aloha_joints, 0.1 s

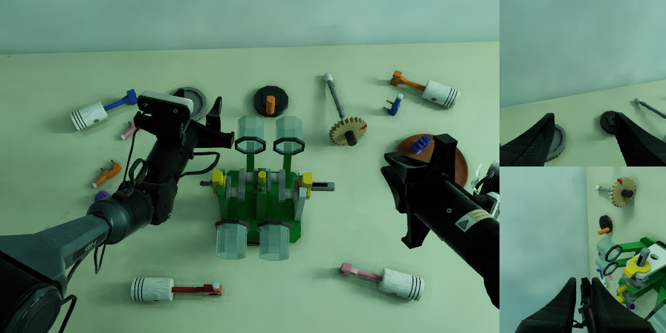R joints 18 58 -37 25 14 78, 298 -186 276, 82 36 -45, -51 8 -86, 16. L joints -27 107 -52 -18 -36 10, 466 99 194, 92 -28 -25, -29 -96 3, 63. Camera 18 12 855, 44 0 -90, -2 -100 -1
[-0.477, 1.866, -0.904, -0.312, -0.623, 0.177, 0.63, 0.321, 1.013, -0.647, 0.438, 0.249, 1.369, 0.16]

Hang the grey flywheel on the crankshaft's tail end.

[-0.405, 1.918, -0.930, -0.164, -0.594, 0.087, 0.63, 0.260, 1.073, -0.670, 0.495, 0.280, 1.359, 0.16]
